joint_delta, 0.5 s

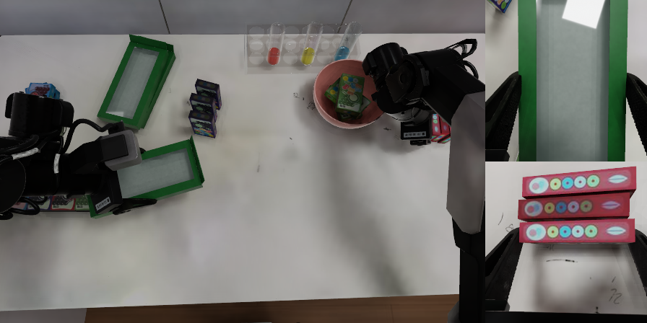R joints 10 145 -120 63 -45 110, 457 -369 32, 13 -70 -71, -97 7 -25, 87. L joints -11 104 -68 31 -32 58, 327 179 105, 18 -59 -79, -96 -27 -1, 86. Camera 183 14 622, 30 -1 -95, -2 -100 0

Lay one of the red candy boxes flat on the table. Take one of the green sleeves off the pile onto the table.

R500500500500500500495 L468529664402463648495
